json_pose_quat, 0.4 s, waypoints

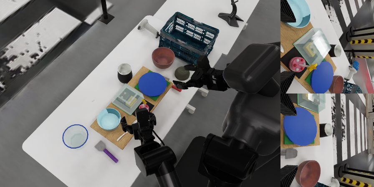R 358 -189 221, 86 -1 -51, -3 -100 -4, 102. L 411 115 211, 64 -54 -55, -67 -74 -4, 102. Camera 91 552 1332, 28 -42 -86, -83 -55 0
{"right": {"position": [0.358, -0.189, 0.221], "rotation": [0.010, -0.869, 0.022, -0.495], "gripper": 0.102}, "left": {"position": [0.411, 0.115, 0.211], "rotation": [0.155, 0.819, -0.322, 0.448], "gripper": 0.102}}

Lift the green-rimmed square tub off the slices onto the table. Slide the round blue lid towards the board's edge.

{"right": {"position": [0.457, -0.145, 0.176], "rotation": [0.000, -0.961, 0.016, -0.277]}, "left": {"position": [0.470, 0.071, 0.219], "rotation": [0.170, 0.771, -0.515, 0.335]}}
